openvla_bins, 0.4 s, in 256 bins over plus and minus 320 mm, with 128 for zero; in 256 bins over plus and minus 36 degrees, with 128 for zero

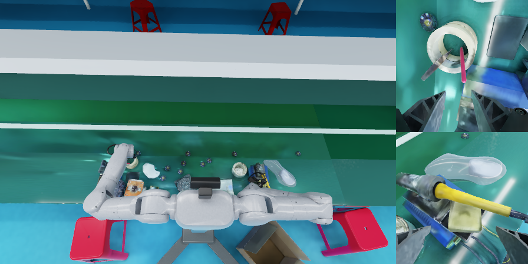R 396 330 1260, 51 4 86, 60 70 -39, 71. L -502 185 1332, -35 30 89, 9 95 -28, 30. Camera 1436, 2 -48 -88

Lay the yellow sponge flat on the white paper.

128 129 129 133 134 135 221 128 128 128 128 128 128 93
